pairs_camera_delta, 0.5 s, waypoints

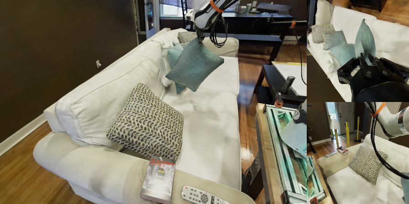R 318 -427 1121, 23 41 88, 14 88 -45, 27. Camera 961, -4 -81 -58

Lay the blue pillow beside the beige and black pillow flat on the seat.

position x=-36 y=+123 z=-52 rotation rx=+17.5 ry=+10.8 rz=+5.8 grip=-27
